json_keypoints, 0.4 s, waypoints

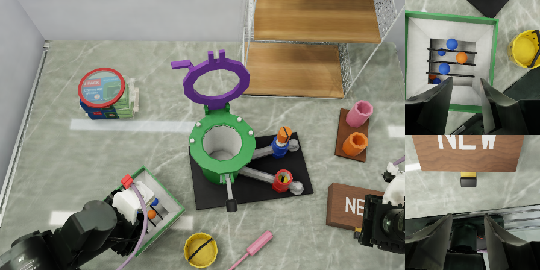R 132 -344 108, 24 -4 -97, -16 -99 0, 44. L 142 163 137, 55 -46 -70, -63 -78 1, 35. Camera 6 -4 869, 43 5 -90, 5 -100 -3
{"right": {"points": [103.1, -339.0, 224.2, 136.7, -312.3, 107.7, 126.6, -375.0, 107.7]}, "left": {"points": [76.2, 217.9, 221.1, 125.0, 141.7, 137.6, 159.8, 184.8, 137.0]}}

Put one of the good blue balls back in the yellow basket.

{"right": {"points": [102.8, -338.8, 224.1, 136.4, -311.8, 107.6, 126.2, -375.3, 107.7]}, "left": {"points": [103.8, 256.6, 217.9, 142.7, 186.5, 124.3, 179.8, 228.0, 125.2]}}
